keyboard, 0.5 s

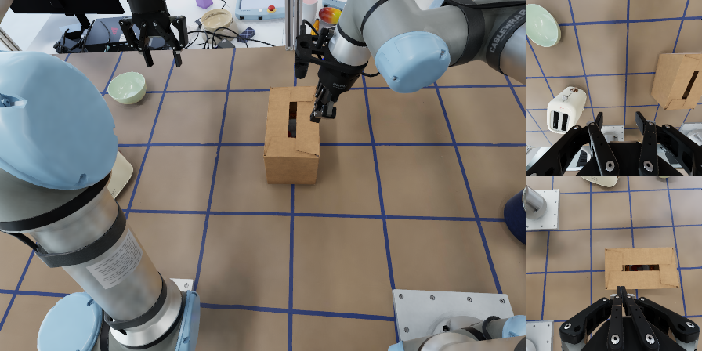R 77 524 446, -25 97 2, 9 0 100, 4. L -270 452 570, -3 95 -30, 100 0 -9, 67. Camera 775, -7 87 49, 100 8 0

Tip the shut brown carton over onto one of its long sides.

R> d26 r10 w4 z5 L> x1
